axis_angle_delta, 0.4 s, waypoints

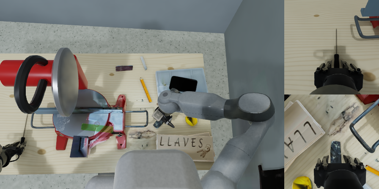R 398 -138 19, 0 0 -100, 66 75 0, 54. L 285 599 11, 53 -2 -85, -3 -100 0, 35. Camera 50 -3 1294, 36 -2 -93, -2 -100 2

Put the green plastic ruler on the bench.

right position: -0.1 0.0 4.4; rotation: 0.59 0.17 -0.79 3.3; gripper: 5.5
left position: -1.2 0.0 4.8; rotation: 0.21 0.15 -0.97 4.7; gripper: 3.7
